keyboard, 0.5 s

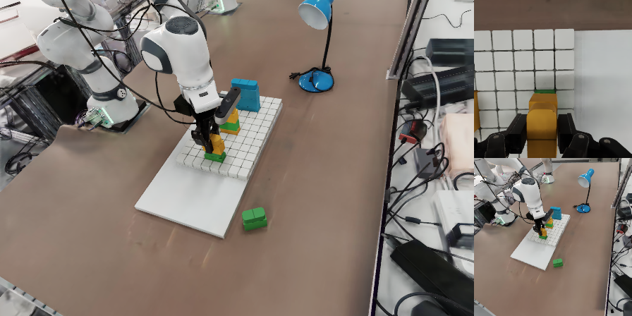R -150 612 596, 0 100 -1, -38 -1 -92, 31. Camera 722, -9 75 65, 99 12 0

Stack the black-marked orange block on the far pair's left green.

> d1 x31
